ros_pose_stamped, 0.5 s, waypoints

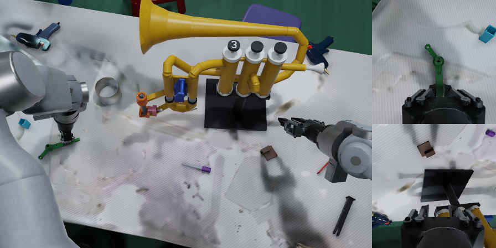R 545 -143 209, 55 38 -74, -32 92 24, 41. L 401 549 18, -17 29 -94, 85 53 1, 16. Camera 95 58 1046, 41 9 -91, 21 -98 0
right_pose: {position: {x: 0.5449, y: -0.1431, z: 0.2089}, orientation: {x: -0.115, y: 0.925, z: 0.168, w: 0.320}}
right_gripper: {position: 0.0415}
left_pose: {position: {x: 0.4015, y: 0.5494, z: 0.0176}, orientation: {x: -0.479, y: -0.861, z: -0.087, w: 0.146}}
left_gripper: {position: 0.0156}

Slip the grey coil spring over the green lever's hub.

right_pose: {position: {x: 0.5825, y: -0.3194, z: 0.1197}, orientation: {x: -0.226, y: 0.927, z: 0.064, w: 0.294}}
right_gripper: {position: 0.0427}
left_gripper: {position: 0.0000}
